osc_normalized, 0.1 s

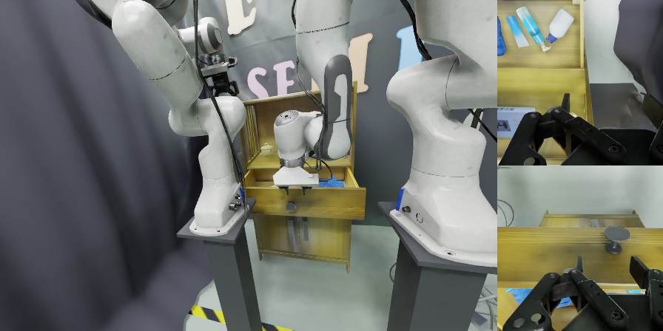R 153 57 -7, 40 0 -92, -1 100 0, 60. L 342 381 371, 15 0 -99, 0 100 0, 88. Camera -524 -5 348, 89 33 -30, 30 -94 -14

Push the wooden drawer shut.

[0.028, -0.032, -0.054, -0.001, -0.021, -0.008, -0.36, 0.000, 0.000, 0.000, 0.000, 0.000, 0.000, -1.00]
